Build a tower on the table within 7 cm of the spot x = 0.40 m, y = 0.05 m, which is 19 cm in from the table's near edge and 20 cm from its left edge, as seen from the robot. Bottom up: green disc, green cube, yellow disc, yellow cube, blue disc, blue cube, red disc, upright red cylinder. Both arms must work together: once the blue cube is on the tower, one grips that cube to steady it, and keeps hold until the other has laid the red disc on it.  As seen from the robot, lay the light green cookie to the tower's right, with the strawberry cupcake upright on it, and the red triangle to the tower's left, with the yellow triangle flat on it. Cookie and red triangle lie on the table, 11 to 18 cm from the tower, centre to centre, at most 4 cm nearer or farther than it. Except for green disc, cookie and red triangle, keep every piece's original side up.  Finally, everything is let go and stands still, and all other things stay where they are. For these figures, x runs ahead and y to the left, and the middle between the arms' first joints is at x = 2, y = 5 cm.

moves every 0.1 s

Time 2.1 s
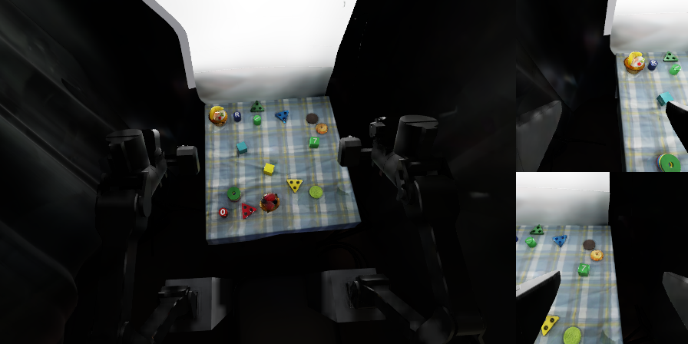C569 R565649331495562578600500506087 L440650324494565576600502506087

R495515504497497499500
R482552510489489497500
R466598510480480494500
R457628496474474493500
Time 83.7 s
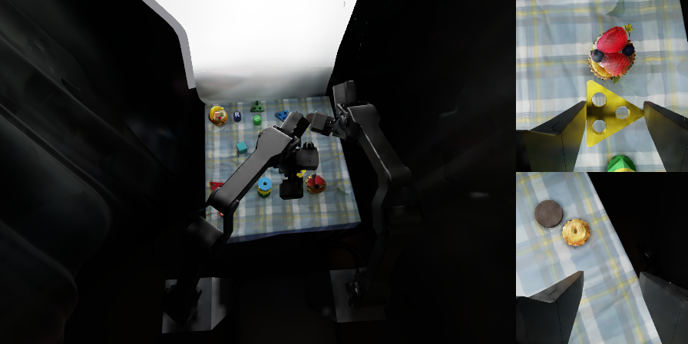C569 R563697361513591540594501466047 L529695323541591500497501400044

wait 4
L497496498500498500500
L494490496500497500500
L493488495500496500500
L492487496500496500500
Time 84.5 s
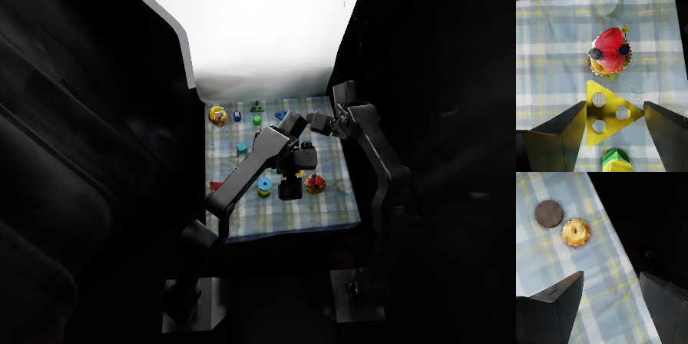C569 R563697361513591540594501466047 L527691322541591502501502400044

L493489495500496500500
L491492496500496500500
L487495498500497500500
L486496498500497500500
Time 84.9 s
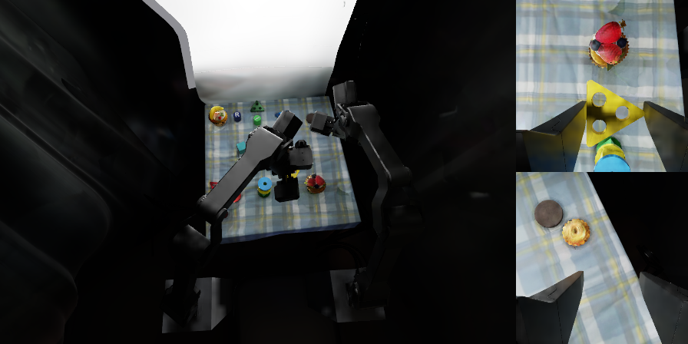C569 R563697361513591540594501466047 L523688321541591504506502400044

L486495498
L487495498500497500500
L486495498
L489496499500498500500
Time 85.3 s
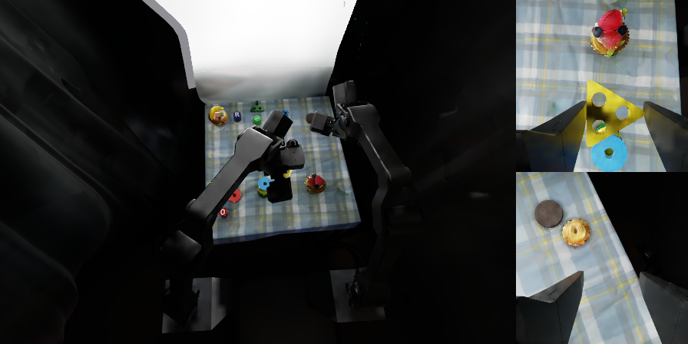C569 R563697361513591540594501466047 L517686320540591506510502400044

L489498499
L487500499500498500500
L485501500
L485501500500498500500
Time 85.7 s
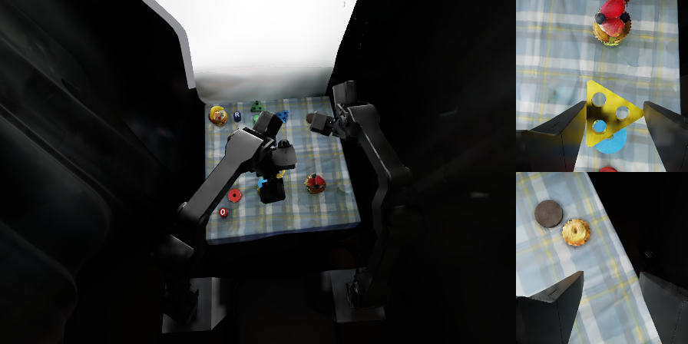C569 R563697361513591540594501466047 L512686320540591506512502401044

L485500500
L485500500500498500500
L486500500
L489501500
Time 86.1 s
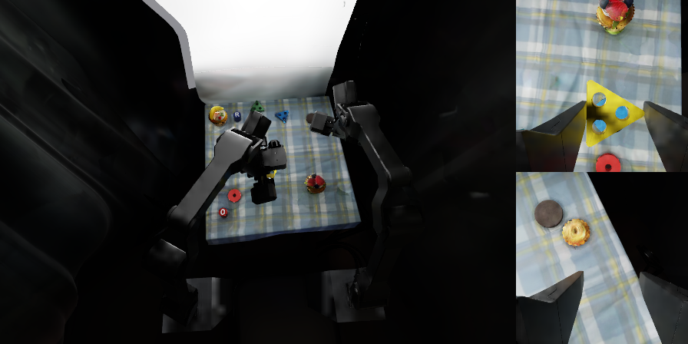C569 R563697361513591540594501466047 L506686320540591507514502401044

L490501500
L488502501500499500500
L486503501
L486503501
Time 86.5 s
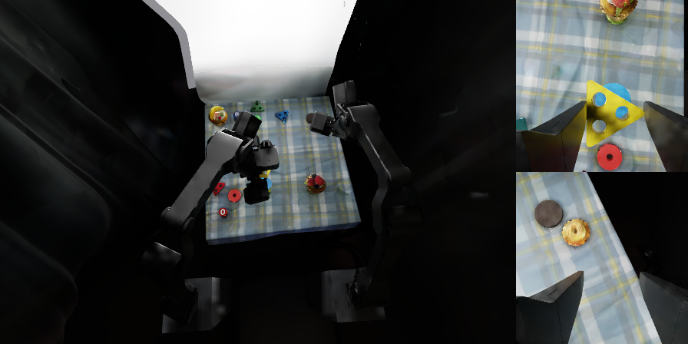C569 R563697361513591540594501466047 L501687320540591508515502401044

L486503500500499501500
L485504500
L485503501
L491502501
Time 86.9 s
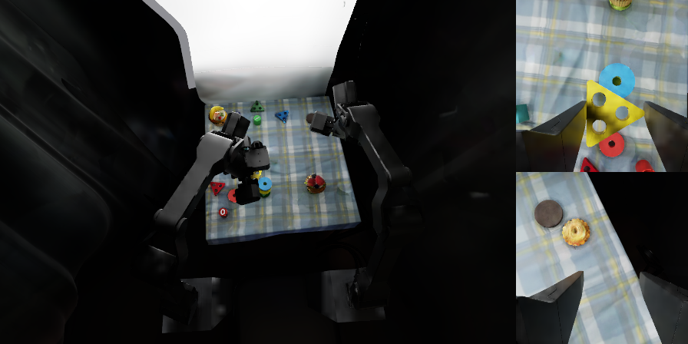C569 R563697361513591540594501466047 L495688320539592508516502401044

L492502500
L489504500
L485505501
L486505501500499500500
